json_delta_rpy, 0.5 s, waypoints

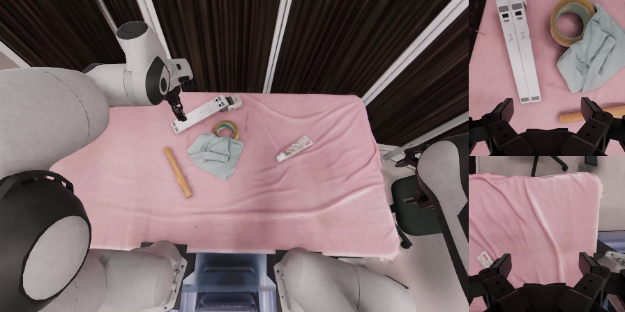R 251 -449 316, 2 -1 -100, -100 -2 -2, 85. L 519 206 207, 6 -8 -100, -92 -40 -2, 85. Camera 91 -7 858, 36 1 -93, 5 -100 0

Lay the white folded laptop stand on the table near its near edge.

{"right": {"position": {"x": -43.2, "y": -43.8, "z": 4.6}, "rotation": {"roll": 0.1, "pitch": 0.6, "yaw": 0.7}}, "left": {"position": {"x": 62.8, "y": -16.1, "z": -53.0}, "rotation": {"roll": -2.2, "pitch": 0.2, "yaw": 7.3}}}
